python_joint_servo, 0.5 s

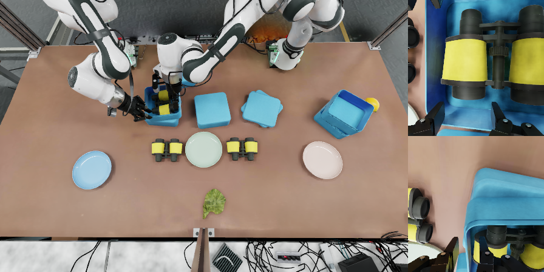R joints 19 2 4 -143 49 144 65, 425 -269 145, -6 45 -89, -99 -14 0, 30. L joints -52 43 -16 -84 26 132 3, 358 -139 125, 18 -8 -98, -98 -14 -17, 62. Camera 823 19 936, -33 -1 -94, 0 100 -1
right.servo_j([0.329, 0.040, 0.068, -2.490, 0.860, 2.522, 1.130])
right.gripper.move(0.030)
left.servo_j([-0.907, 0.743, -0.282, -1.465, 0.462, 2.299, 0.049])
left.gripper.move(0.062)

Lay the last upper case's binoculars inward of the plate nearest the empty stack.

right.servo_j([0.341, 0.126, 0.091, -2.455, 0.955, 2.573, 1.077])
left.servo_j([-0.912, 0.800, -0.272, -1.428, 0.473, 2.337, 0.043])
